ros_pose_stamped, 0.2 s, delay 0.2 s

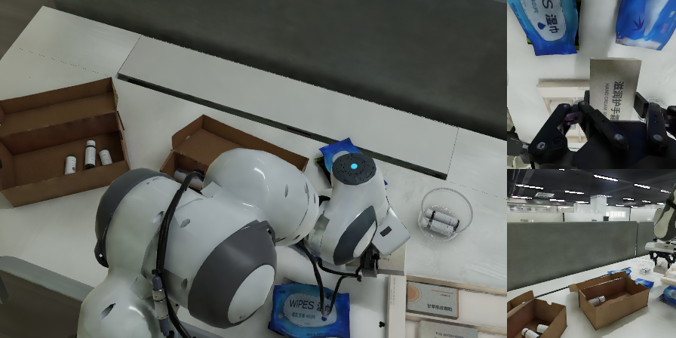R 494 -244 131, 3 -26 -96, 99 15 -1, 62. Camera -11 -160 1253, 47 17 -86, 34 -94 0
pose: {position: {x: 0.4942, y: -0.2437, z: 0.1307}, orientation: {x: 0.645, y: 0.752, z: -0.090, w: 0.099}}
gripper: {position: 0.0620}

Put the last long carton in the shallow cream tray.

pose: {position: {x: 0.5059, y: -0.3099, z: 0.1212}, orientation: {x: 0.627, y: 0.767, z: -0.089, w: 0.107}}
gripper: {position: 0.0226}
